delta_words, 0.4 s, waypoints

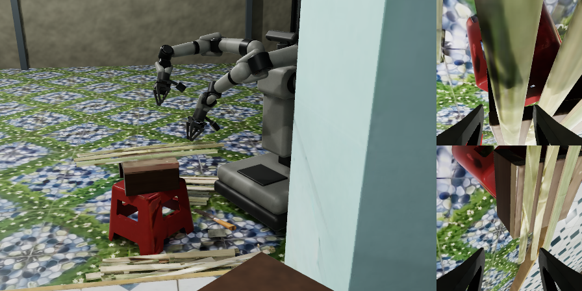R -265 495 1934, -10 84 -53, 33 -47 -82, 47. L -125 637 1847, -38 88 -28, 33 -15 -93, 44. Camera 1032, 0 34 94, 100 0 0

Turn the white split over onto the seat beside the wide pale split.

R right 0 tipaway 0 open 1 L left 66 up 27 near 93 tipaway 4 ccw 3 tipleft 6 open 1
